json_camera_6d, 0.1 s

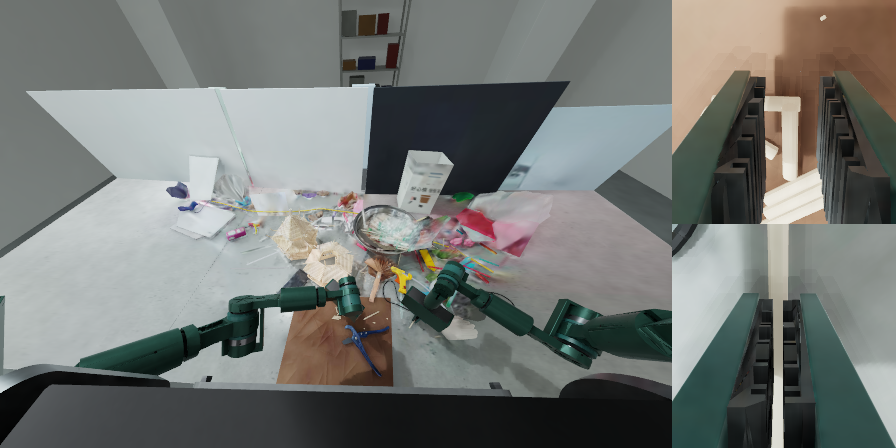R 321 380 754, 4 67 74, 72 50 -48, 4. L 24 354 783, -3 62 79, 73 55 -40, 14. Base. Camera 844, -4 -67 -74
{"right": {"position": [0.321, 0.380, 0.754], "rotation": [0.692, -0.555, 0.461, 0.721, 0.495, -0.485], "gripper": 0.004}, "left": {"position": [0.024, 0.354, 0.783], "rotation": [0.681, -0.563, 0.469, 0.732, 0.550, -0.403], "gripper": 0.014}, "base": [0.000, 0.000, 0.000]}

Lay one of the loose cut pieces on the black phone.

{"right": {"position": [0.321, 0.380, 0.754], "rotation": [0.693, -0.555, 0.461, 0.720, 0.496, -0.486], "gripper": 0.000}, "left": {"position": [0.023, 0.355, 0.787], "rotation": [0.677, -0.565, 0.471, 0.735, 0.548, -0.400], "gripper": 0.014}, "base": [0.000, 0.000, 0.000]}
